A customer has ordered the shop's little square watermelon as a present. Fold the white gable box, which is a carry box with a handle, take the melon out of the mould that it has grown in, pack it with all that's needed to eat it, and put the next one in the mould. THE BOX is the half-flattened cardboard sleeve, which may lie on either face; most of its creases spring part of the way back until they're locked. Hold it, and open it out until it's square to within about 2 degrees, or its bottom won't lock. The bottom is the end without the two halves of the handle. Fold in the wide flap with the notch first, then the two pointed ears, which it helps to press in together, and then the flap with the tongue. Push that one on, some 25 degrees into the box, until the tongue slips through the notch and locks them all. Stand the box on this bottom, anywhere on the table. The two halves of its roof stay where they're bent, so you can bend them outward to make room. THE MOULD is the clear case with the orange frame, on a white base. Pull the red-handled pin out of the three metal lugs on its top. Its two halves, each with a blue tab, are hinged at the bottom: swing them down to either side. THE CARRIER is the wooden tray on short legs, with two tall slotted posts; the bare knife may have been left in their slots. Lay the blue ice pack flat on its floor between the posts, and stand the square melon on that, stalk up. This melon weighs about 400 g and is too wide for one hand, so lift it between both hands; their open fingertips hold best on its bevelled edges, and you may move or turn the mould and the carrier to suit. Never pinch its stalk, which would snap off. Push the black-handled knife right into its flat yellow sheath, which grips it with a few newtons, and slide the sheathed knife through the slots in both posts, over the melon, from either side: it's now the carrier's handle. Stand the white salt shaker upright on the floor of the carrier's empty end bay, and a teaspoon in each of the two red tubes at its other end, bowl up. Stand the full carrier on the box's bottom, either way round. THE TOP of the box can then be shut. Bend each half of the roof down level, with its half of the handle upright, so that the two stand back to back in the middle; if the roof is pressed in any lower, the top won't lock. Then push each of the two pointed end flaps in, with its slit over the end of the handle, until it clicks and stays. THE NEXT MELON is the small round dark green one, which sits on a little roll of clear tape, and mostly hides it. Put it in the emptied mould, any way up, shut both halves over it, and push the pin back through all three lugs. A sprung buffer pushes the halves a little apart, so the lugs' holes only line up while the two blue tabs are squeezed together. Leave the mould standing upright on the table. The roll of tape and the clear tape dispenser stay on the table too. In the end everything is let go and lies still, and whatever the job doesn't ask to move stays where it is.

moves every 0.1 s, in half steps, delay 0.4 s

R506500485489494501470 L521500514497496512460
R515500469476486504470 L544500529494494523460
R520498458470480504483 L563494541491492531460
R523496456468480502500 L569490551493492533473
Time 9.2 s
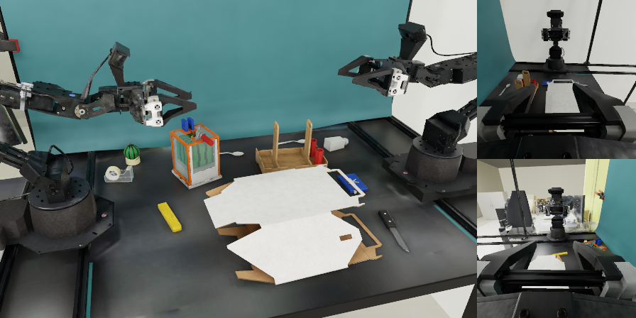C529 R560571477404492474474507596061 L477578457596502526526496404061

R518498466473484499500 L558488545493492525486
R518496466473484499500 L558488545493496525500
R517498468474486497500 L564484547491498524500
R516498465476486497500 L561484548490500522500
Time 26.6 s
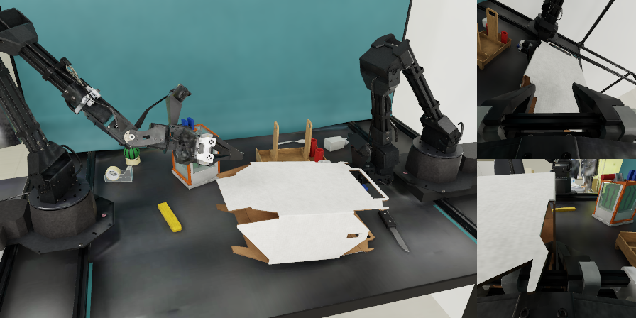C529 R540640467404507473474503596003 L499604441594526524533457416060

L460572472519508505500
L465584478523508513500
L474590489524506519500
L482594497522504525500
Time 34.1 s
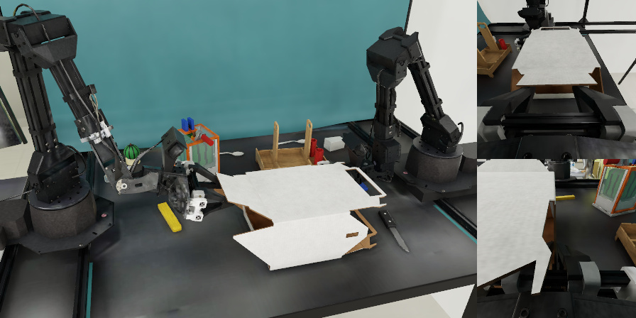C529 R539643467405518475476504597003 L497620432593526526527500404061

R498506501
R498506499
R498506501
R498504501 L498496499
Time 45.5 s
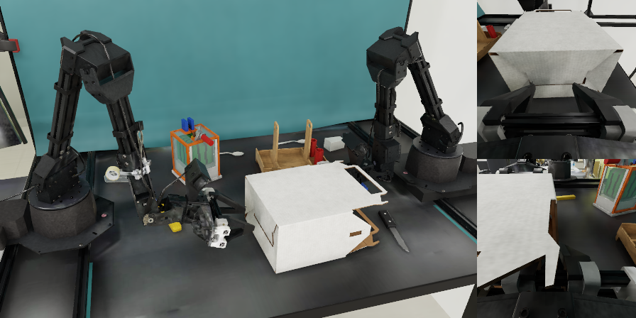C529 R539643467405518475475504597003 L506637434593525528529499404061

R498504499 L471496492
R498504499 L469498493
R498504499 L469496491
R498504501 L474498495
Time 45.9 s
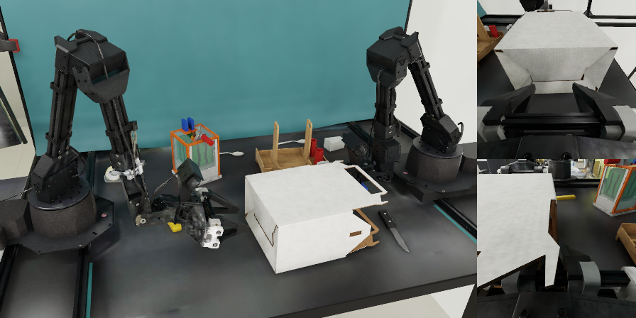C529 R539643467405518475475504597003 L503636433593525528529499404061

R498504501 L482498497
R498504501 L486500498
R498504499 L486500498
R498506501 L486502498
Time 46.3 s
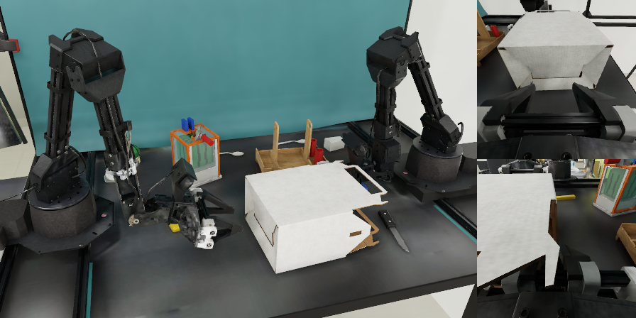C529 R539643467405518475475504597003 L500636431593525528529499404061

R498506501 L486500498
R498504501 L490500499
R498504501 L494500500
R498504501
R498504501
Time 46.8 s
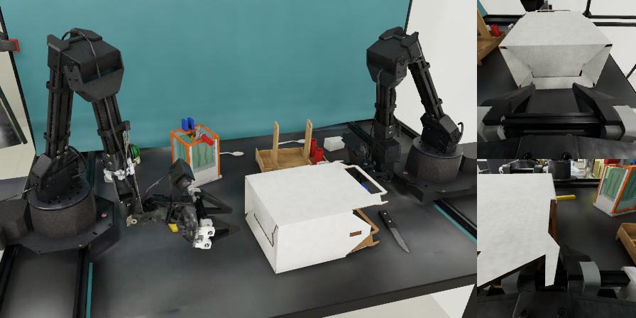C529 R539643467405518475475504597003 L499636431593525528529499404061

R498506499
R498506501
R502480492499496487498
R505458483496494476498
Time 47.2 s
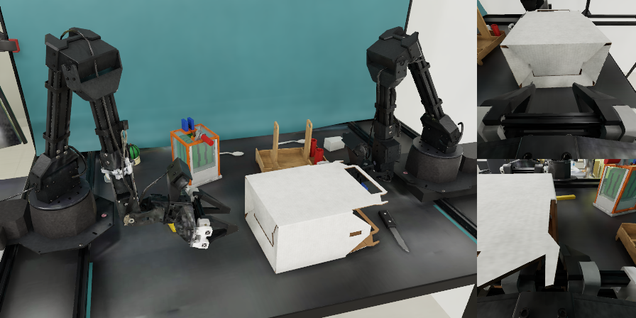C529 R539643467405518475475504597003 L499636431593526528529499404061

R510434474493492467498
R512424466491492464498
R507442475494494477498
R507452475497494474498
R504450470497494468498
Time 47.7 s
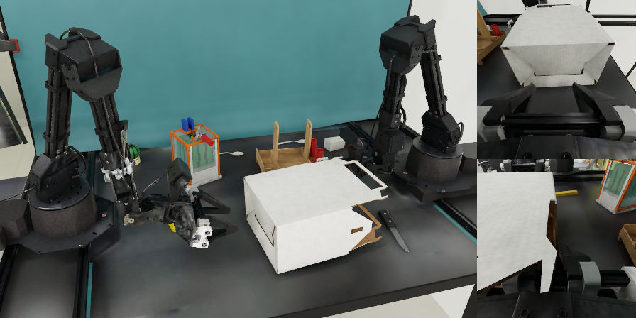C529 R540639465409531473474508596003 L499636431593526528529499404061

R502440463500492465498 L504486495489504501460
R502438463502492463498 L510472488476506504460
R500438465505494462498 L514458485465510505460
R498440468506496462498 L516450488460512508473
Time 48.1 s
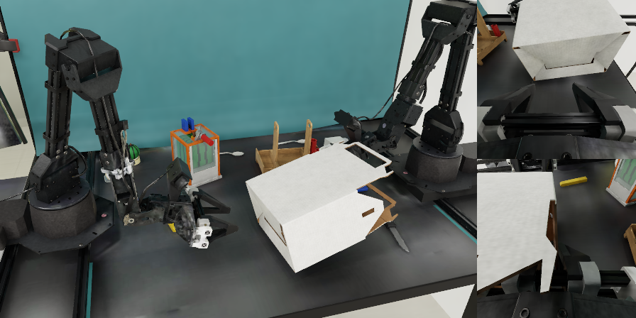C529 R543632461419549469473515595003 L499636431593526528529499404061

R498442468510494463498 L519440485462516510487
R497442472516494467498 L520434481465520513500
R496448476515496469498 L525428476473522515500
R494454476512498472498 L532420474479522515500
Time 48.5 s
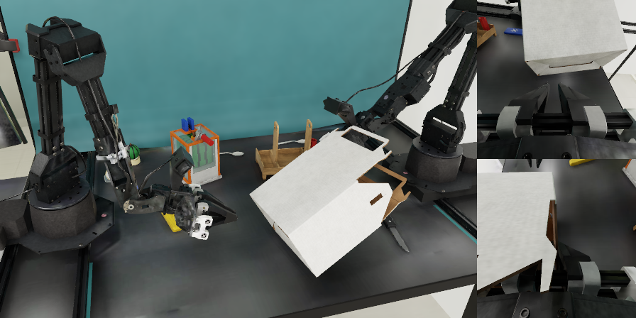C529 R545626456437570468475520595003 L501630428593532516523481405000

R491462479508498477498 L531430480486518513500
R491466481508498479498 L531428480494518515500
R491468481510498478498 L533422478501520519500
R491468479510498480498 L533424480503518519500
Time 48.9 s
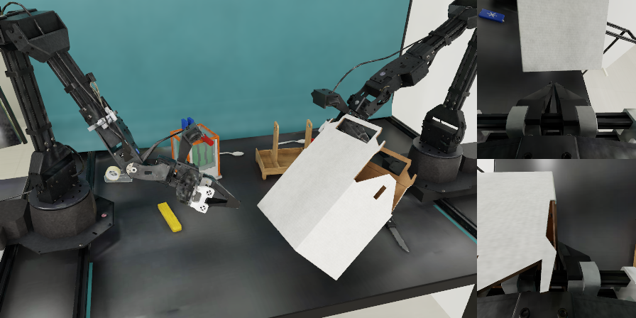C529 R547621452455586475476515596003 L503620423590543498515464408000

R493472479512498479498 L531426480507516519500
R490476483508500488498 L526444491511510513500
R492476483509500484498 L527436491518510516500
R490476485506500485498 L526440489518510511500
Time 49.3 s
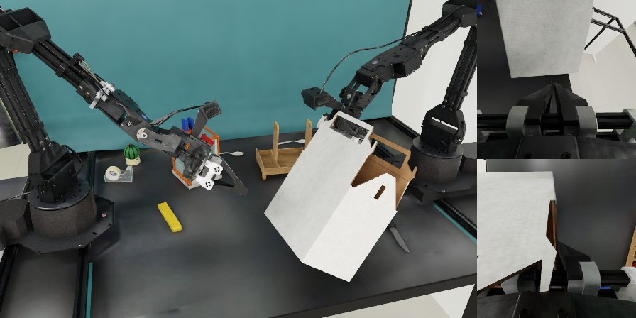C529 R548619450470594481477512597003 L507609418583554485509462408000

R492480483512500480498 L530428483520508516500
R493482481515500475498 L532424476525506522500
R492482483511500482498 L526438482520504516500
R496486486511500482498 L523440484522500517500
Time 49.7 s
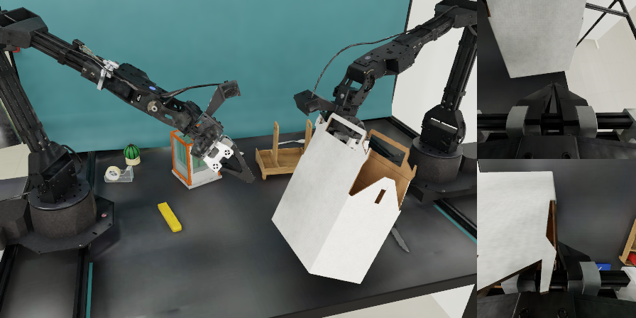C529 R548618449482598488478508597003 L509602417576563484507468406000

R494486486514500481498 L527436487523496515500
R496488486514500481498 L525438484523496515500
R496490486511500482498 L523444486520494510500
R495490488510500486498 L522450489517492507500
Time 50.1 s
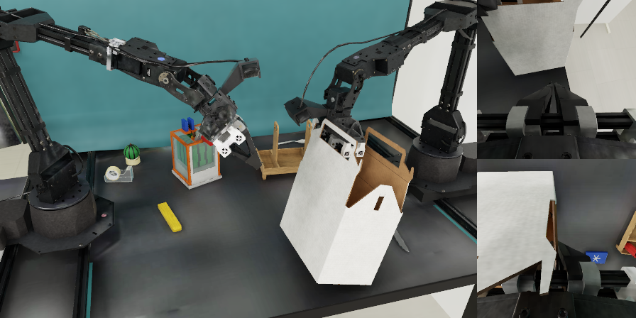C529 R549618447498600498478502598003 L512591413566575491507482402000

R493490488510500488498 L519454493515494504500
R493490488507500491498 L518460495512494503500
R493488490 L516468496506496500500
R492494492 L513476499
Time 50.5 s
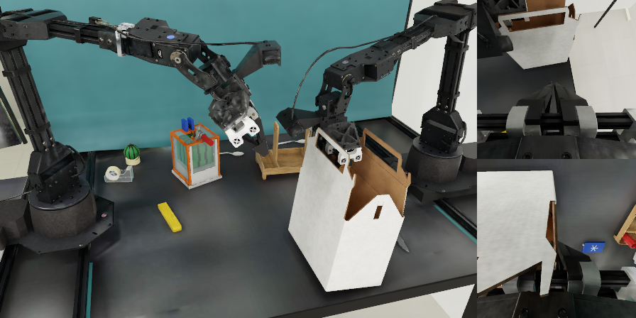C529 R550618446512599507478496597003 L515584410558581503511495401000

R492498492 L510482501
R491504493 L510484501
R492510492 L510484501
R494512492499500502498 L510484501
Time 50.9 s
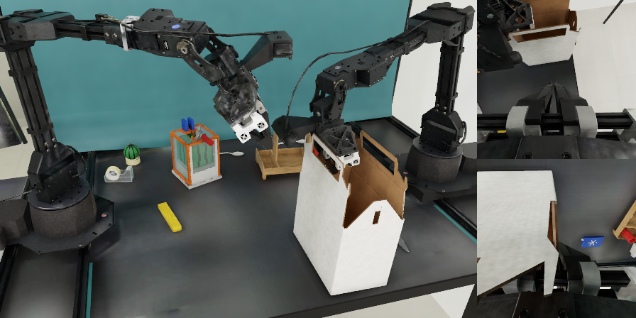C529 R550619446517598511478493597003 L516581409556583508513501401000

R498510493 L508488502
R498510493 L504492501
R496508493 L504494501
R498508493 L502498501
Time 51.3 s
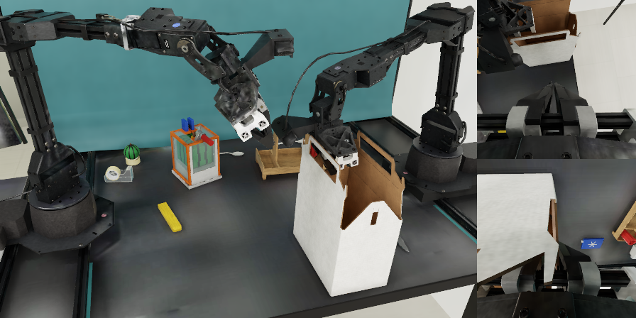C529 R549619445516598510478493597003 L516580409557582508513501401000

R498508493
R498508493
R498508493
R498508493
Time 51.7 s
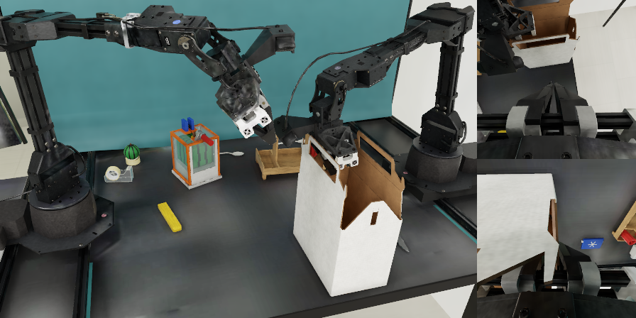C529 R549619446516598510478493597003 L517579409557582508513501401000

R498508493
R498508493
R498508493500500500531 L499500502
R498508491500500500531
R496476493499500502522
R497446497
R494422498
R493404496
R494398498496502505500
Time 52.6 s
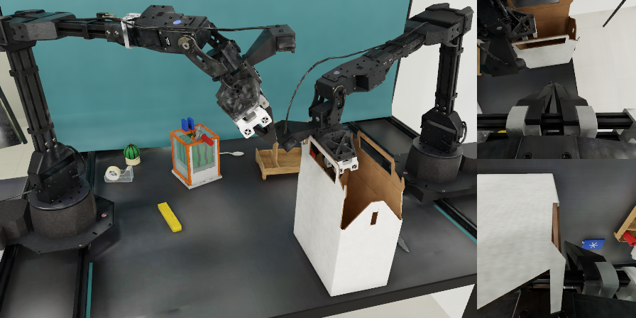C529 R550621445517598511478493597030 L517579409557582508513501401000

R497394497495502509500
R497390495494502513500
R498402493494500513500
R504420485493502525468
